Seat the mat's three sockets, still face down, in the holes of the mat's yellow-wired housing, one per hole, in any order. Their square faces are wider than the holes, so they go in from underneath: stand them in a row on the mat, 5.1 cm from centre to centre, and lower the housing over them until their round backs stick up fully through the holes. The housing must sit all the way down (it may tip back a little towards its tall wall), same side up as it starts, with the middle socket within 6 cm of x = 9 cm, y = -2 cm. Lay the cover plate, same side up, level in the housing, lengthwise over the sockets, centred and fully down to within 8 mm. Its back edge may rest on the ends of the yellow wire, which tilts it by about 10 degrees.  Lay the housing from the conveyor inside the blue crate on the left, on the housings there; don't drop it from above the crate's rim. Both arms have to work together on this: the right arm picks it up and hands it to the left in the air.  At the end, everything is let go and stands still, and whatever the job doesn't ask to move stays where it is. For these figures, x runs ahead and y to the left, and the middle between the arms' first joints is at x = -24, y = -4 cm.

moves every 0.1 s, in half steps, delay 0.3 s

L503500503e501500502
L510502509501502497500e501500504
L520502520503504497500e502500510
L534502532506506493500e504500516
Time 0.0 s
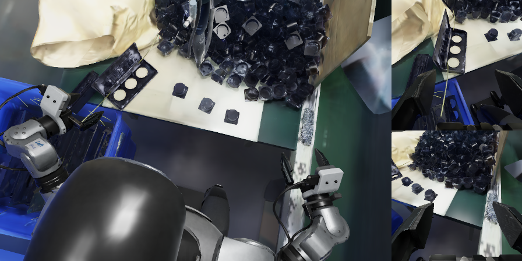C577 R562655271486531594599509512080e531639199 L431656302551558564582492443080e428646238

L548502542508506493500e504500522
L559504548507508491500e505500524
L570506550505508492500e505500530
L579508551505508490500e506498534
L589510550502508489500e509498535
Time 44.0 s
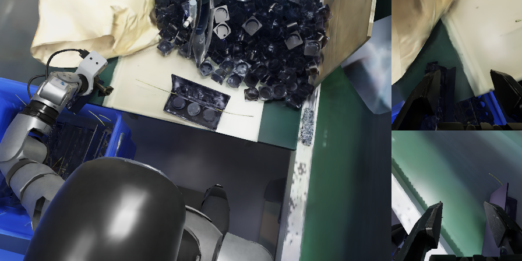C577 R588669191555574539560498420048e517629182 L429677326521588543579511439068e414620266

R476494436494518500500 L456498508502500506500
R474494442496518500500 L462498508502500506500
R474494442496518501500 L462500508
R478494446496516500500 L468498506501498504500
R482492453494512500500 L472498504
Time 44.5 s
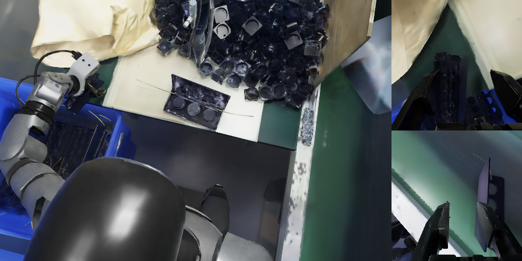C577 R582671179558576531549498413037e513628181 L421680326519589542577513437068e414620266

R484492457494512500500 L474496505501498504500
R485490461494510500500 L477496507
R485492461496510500500 L479496506
R485492461496510500500 L480496503501498502500
R486492463496510500500 L481496505
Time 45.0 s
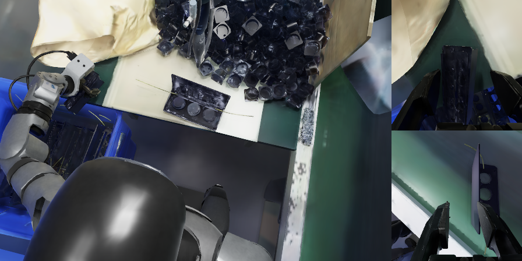C577 R579672174558577527544498410037e510628181 L417681327518589541576514436068e415620267

R487490464496510500500 L481496505
R491490469496508500500 L482496505
R493488471496508500500 L484494504
R494488472494506500500 L489494504
R495488474494506500500 L489492504
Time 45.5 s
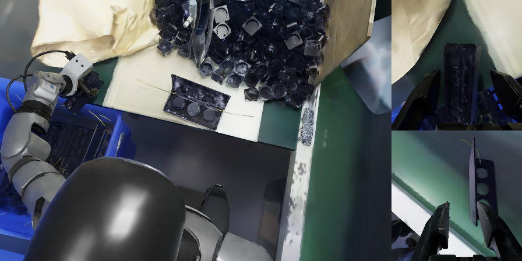C577 R577672172559577525541498409037e509628181 L416681327518590541575514436068e415620267

R495490474496506500500 L489492504
R495490476496506500500 L489492504
R497492480 L489494504
R498494488 L491494504
R498498494 L494496502
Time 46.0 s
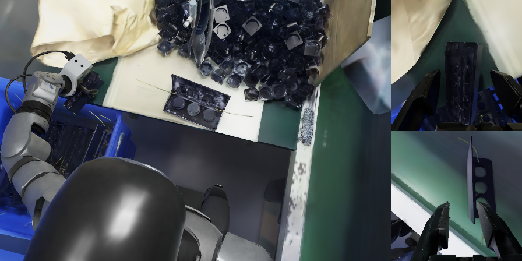C577 R577672170559577523540497408037e509627181 L416681327518590541575514436068e415620267

hold
hold
hold
hold
R508522493 L501518502
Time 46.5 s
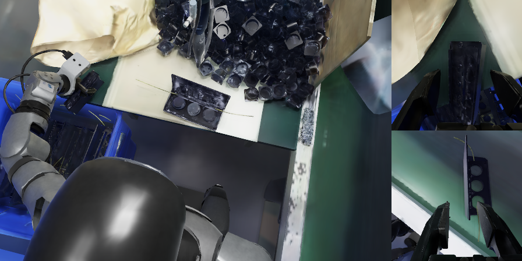C577 R577671168560577522538496408037e509627181 L415681327517589542576515437068e416620268

R513544484 L501534504
R516558481 L501538504
R515562484 L500532500
R509552490 L499524498
R505542496 L499522498
R503534501 L501516497499504503473
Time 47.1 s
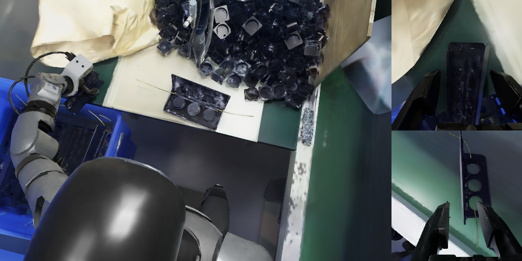C577 R579678165561576522537497407037e513628181 L415685329517589543577515438068e419622269

R506532504498494501500 L501510497499504503473
R505522507498494501464 L503506497499504503484
R500514506498494501464 L503506497498502501485
R499508509499496503477 L504506499498502501485
R499508509 L503506497498502501485
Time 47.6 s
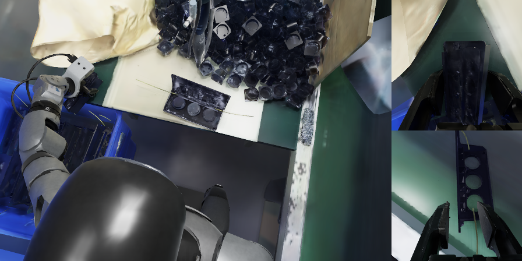C577 R580685164561576521537496407023e519630182 L414687329517589543576516437057e421624271

R500508511 L505504496
R497508510 L506504498
R499508509 L503504497
R499506509 L503504497
R497506508 L503504497
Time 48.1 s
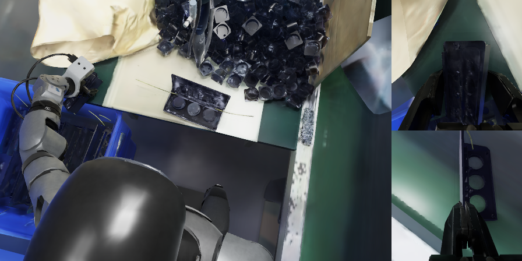C577 R581685164562576520537495407002e519630183 L414687329516589543575517437057e421624271

R496506506 L505488496
R495506504 L504474494
R496480501 L507464495
R496458501 L507456506
R498444501 L505458509
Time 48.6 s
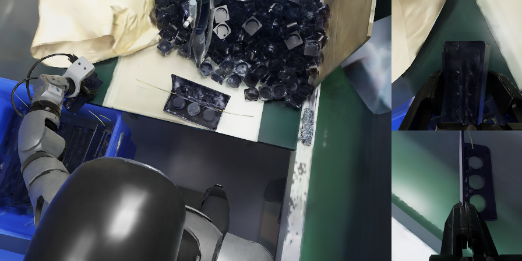C577 R581685164561577521538495408002e519629182 L415687327516590540575515435057e420623270

R507452495 L503470507
R515450494499500492499 L498480507
R512452493499500492499 L495486510
R511450489497502493499 L493486511
R512454491496502491499 L493486509
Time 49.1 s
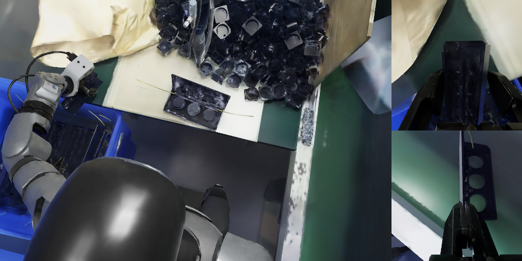C577 R579680166557579523540498408002e515628181 L417682326517590540575515435057e416620267

R511458489498502490499 L495486510
R511462489498502490499 L497488510
R512462487498502490499 L496494506
R510462488497502493499 L497496503
R510462488497502493499
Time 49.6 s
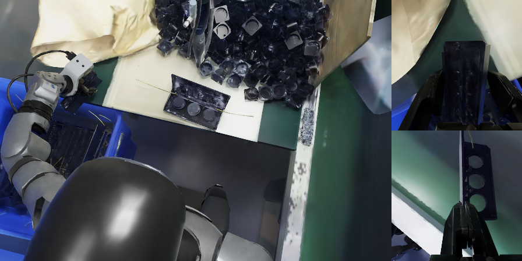C577 R579675166557579523540498408002e514627180 L416681327517590541575515436057e415620267

R511468489497502493499
R513474489498502490499
R510476488496502491499
R510476488496502491499
R510478488496502491499
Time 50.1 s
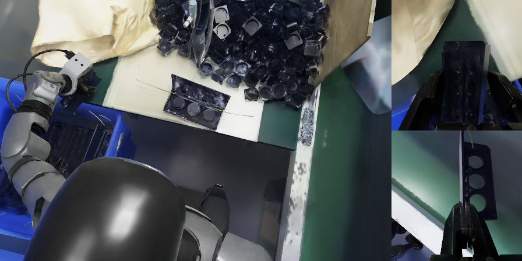C577 R579673166556579523540499408002e513626179 L416681328517589542575516436057e415620267

R512478487496502491499
R509482490497502493499
R506488493
R503494497
hold
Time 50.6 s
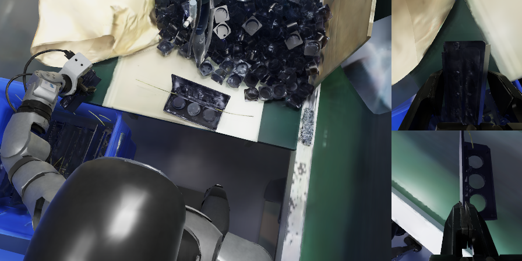C577 R580671165559578522539497408002e513625179 L416681328517589542575516436057e415620267

hold
hold
hold
R514498527502492499499 L515496499502514506490
R529494553503484497499 L527494498502528510490
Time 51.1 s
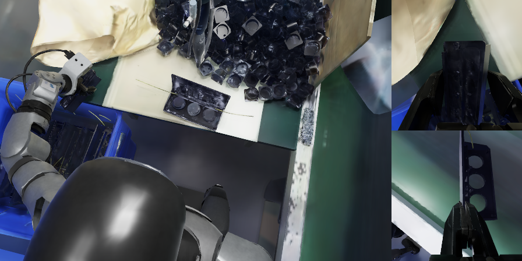C577 R580670165560577522539496408002e513625179 L416681328517589542575516436057e415620267

R530496557503482497499 L529496498502528510490
R531496570503480497499 L532502494500530511490
R530498574504480499499 L535498495502534512490
R525498567504482499499 L530500495502530510490
R522496571504478499499 L533502496502532510490
R521498578504476499499 L537504497502536512490
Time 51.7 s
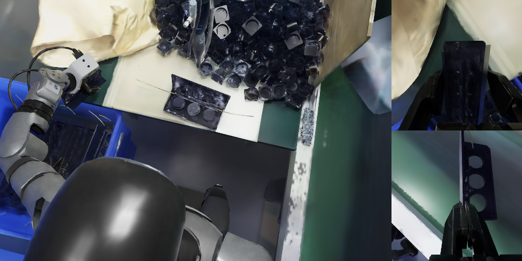C577 R586668175559575529548496412002e515626180 L421679328519589541561521424057e415619267

R519496572504478499499 L531504497502532510490
R516496575504478499499 L532510494500532511490
R513496579504476499499 L537512495501534513490
R512496572504478499499 L532514494502530510490
R509496576504478499499 L534516494502532510490
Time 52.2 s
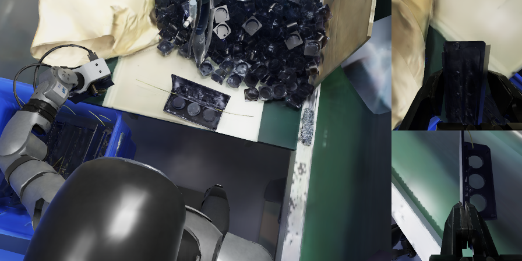C577 R589667188556574538559497420002e519628181 L426679328521590538541527413057e415619268

R505498581504476499499 L537518495502536510490
R507496574503478497499 L530518495499530509490
R501496577503478497499 L519520495500520506490
R497494582502476499499 L515522494500512504490
R496494574502478499499 L514518497499508503490
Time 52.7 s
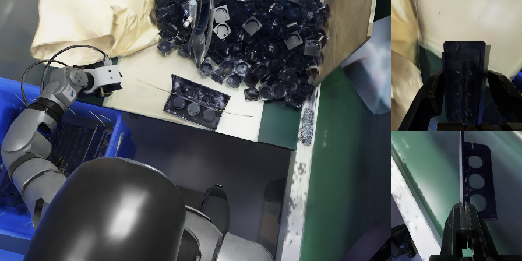C577 R591665203550571549571498430002e522629182 L433681328523591535517531407057e417620269

R492494576500476500499 L509520496
R485496580500474500499 L506522498
R487494573500476500499 L506520498
R483492575500476500499 L504512499
R478492579500476500499 L504506499
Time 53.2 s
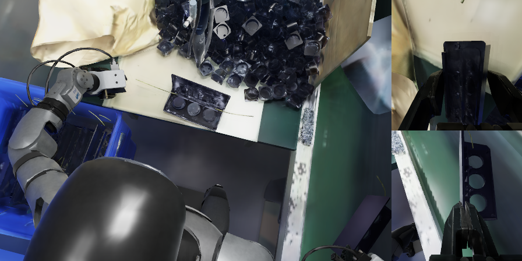C577 R590664217543570557581499441002e524630184 L434685327523591533512531406057e418621270

R480494572500478500499 L505506496
R474494572500476500499 L506506498500502500514
R469492576500474500499 L507506497500502500506
R473490570502476499499 L503504497
R468490568500476500499 L500500496495498510500
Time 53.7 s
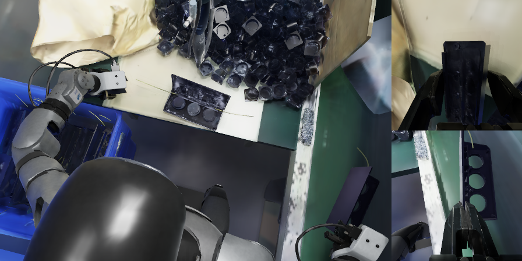C577 R586662230534570562588499453002e528631186 L434686328523591534512532406058e419622270

R460490571498474501499 L499494496491494521500
R463490565500476500499 L497494497491494521500
R458490563498474501499 L494492496490492525500
R452490565498472501499 L495494493489492528500
R455488557497476499499 L497494497491494522500
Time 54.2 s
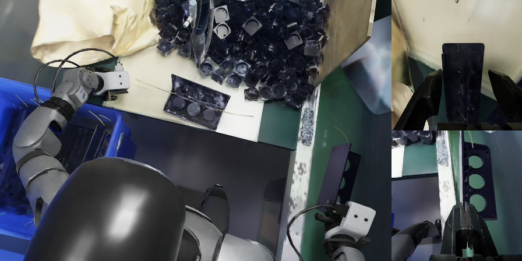C577 R579660243522571567595500469002e531631188 L435685327515594531511530405062e420621272

R451490557498476501499 L494494496491492522500
R451490553498476501499 L494492496491492522500
R451488553498476501499 L495492498491494522500
R465492537500484500499 L495496498493496515500
R472492532500486500499 L493496498495496515500
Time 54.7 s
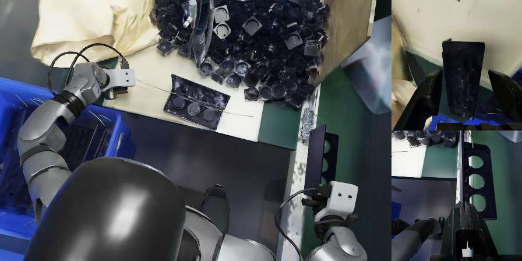C577 R570658253510573567599500485002e535632190 L434683326498597525511525404062e423620275

R473492531500486500499 L493494498496496512500
R472492534500486500499 L496494500496496512500
R473494530501488502499 L496496501498498511500
R478494526503490501499 L496496501497498510500
R481492524502490499499 L496496501499498509500
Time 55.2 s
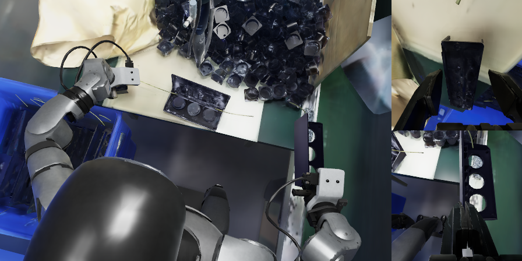C577 R564657258504574567600500494002e538632193 L434682326488597520511521403062e427620277

R481492524502490499499 L496496501498498507500
R481492524502490499499 L499496503498498507500
R481494524502490499499 L497494503498498507500
R486494520502492499499 L499496503
R491494516502494499499 L497496503
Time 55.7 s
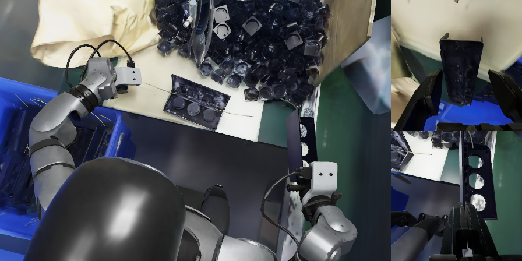C577 R561657260500575566600501499002e540632194 L434682325483597518511520403062e429620278

R494494513e508496503 L499496503
R495494515 L500496504
R494494513 L501498504
R497494514 L501498502
R497496510
